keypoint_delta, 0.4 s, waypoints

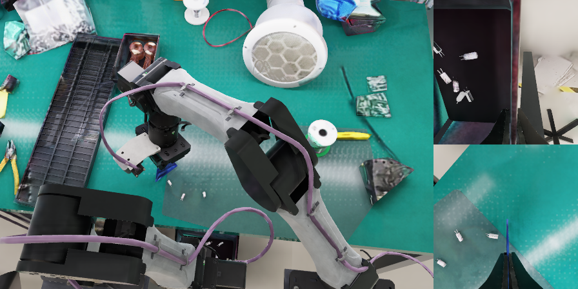R -117 777 302, -14 95 -27, -66 12 74, 0. L -46 890 96, 2 99 12, -9 12 -99, 4. Camera 840, 0 91 41, 100 0 0

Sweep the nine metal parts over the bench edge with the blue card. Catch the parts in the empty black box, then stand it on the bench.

R479500502515503504516501491 L520501498495499505495500496
